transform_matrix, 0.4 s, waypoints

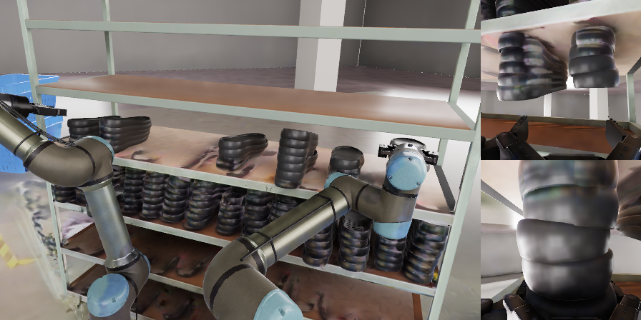R 850 118 1026, 61 79 -11, -79 61 0, 82. L -171 668 1048, 75 61 -24, -63 78 0, 87. Camera 162 -731 1319, 22 92 -32, 97 -22 3
right matrix: -0.071 -0.792 0.607 0.850 -0.086 0.611 0.787 0.118 -0.994 0.004 -0.112 1.026; gripper: 0.082
left matrix: -0.180 -0.632 0.754 -0.171 -0.152 0.775 0.613 0.668 -0.972 -0.004 -0.235 1.048; gripper: 0.087

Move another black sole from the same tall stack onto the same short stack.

right matrix: 0.043 -0.796 0.604 0.835 0.061 0.605 0.794 0.121 -0.997 0.003 0.075 1.054; gripper: 0.042
left matrix: -0.180 -0.632 0.754 -0.171 -0.153 0.775 0.613 0.668 -0.972 -0.005 -0.236 1.048; gripper: 0.088
